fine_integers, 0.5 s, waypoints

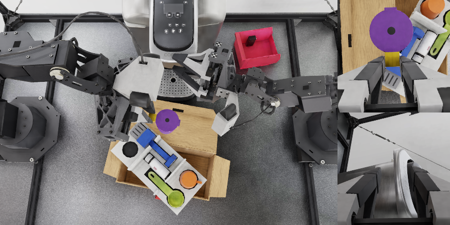R 91 -5 296, 35 93 -5, 23 -4 97, 33. L -26 52 300, -17 -52 -84, -98 18 9, 16. Camera -165 1 815, 27 2 -96, 1 -100 -2
9070,-518,29609,6440,21144,21016,3291,-2650,5218,30009,17062,-19933,4042,1564

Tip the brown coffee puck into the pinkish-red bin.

8067,-1582,29347,5951,21230,20596,3254,-3445,6852,28637,13052,-18854,5289,64
